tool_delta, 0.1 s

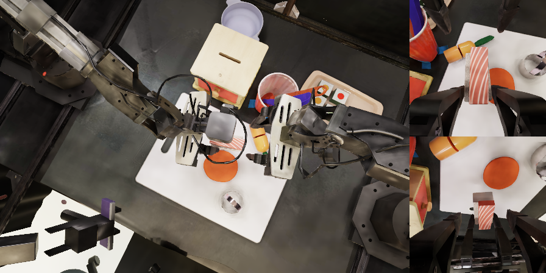R 105 550 100, -35 93 7, -19 0 -98, 57. L 31 593 110, 61 78 -11, -19 1 -98, 35. Camera 707, 0 98 19, 100 0 0

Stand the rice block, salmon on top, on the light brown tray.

R492503501500498498501 L510498503502502497465
